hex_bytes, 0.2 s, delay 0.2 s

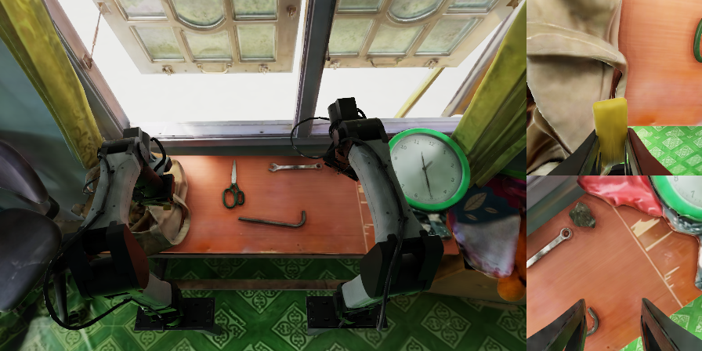R 210 682 426, 22 93 30, 82 -1 -57, 44. L -281 756 365, 11 99 2, 99 -11 7, 21. Camera 894, -1 86 51, 100 2 0

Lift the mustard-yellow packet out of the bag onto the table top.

8008008008008008008CC79E9228E27CD7C5866CF9
